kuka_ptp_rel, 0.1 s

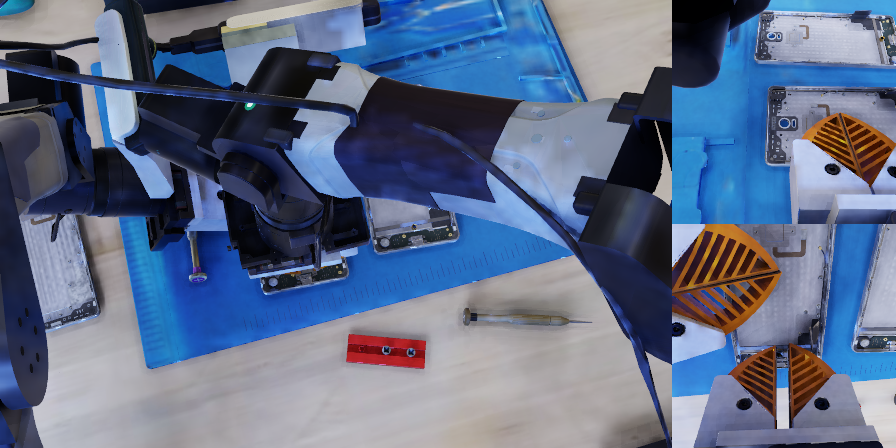R joints 47 118 89 -61 -1 51, 255 35 26, -1 -1 -100, -6 -100 1, 8. L joints -5 122 66 -29 62 85, 339 48 17, -5 -88 -47, -100 6 0, 0. Camera 28 71 771, 32 -9 -94, -27 -96 0

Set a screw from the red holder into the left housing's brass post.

R: PTP_REL {A1 -0.02, A2 -0.03, A3 0.03, A4 -0.08, A5 0.00, A6 -0.02}
R: GRIP(8.0)
